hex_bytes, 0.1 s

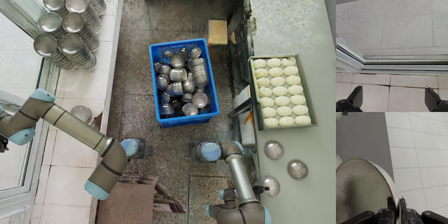R 642 1338 -230, 87 -43 23, -41 -90 -11, 10. L -803 880 64, -45 85 -28, -4 29 96, 87. Camera 1314, -3 97 22, 100 3 0

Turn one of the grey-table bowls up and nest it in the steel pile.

87A88E8AE79B87881BFF7800800800800800800007
